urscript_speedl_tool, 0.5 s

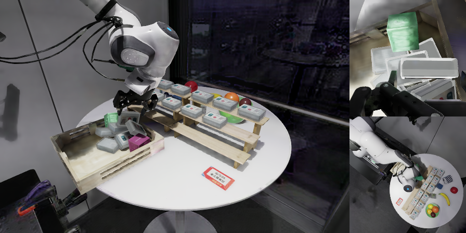R -170 348 645, -45 86 25, 84 31 45, 83. Camera 453, -1 49 87, 100 1 0

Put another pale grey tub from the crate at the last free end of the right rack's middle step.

speedl(in_tool([0.001, 0.000, 0.034, 0.00, 0.00, 0.00]), a=5)
rq_move(0)
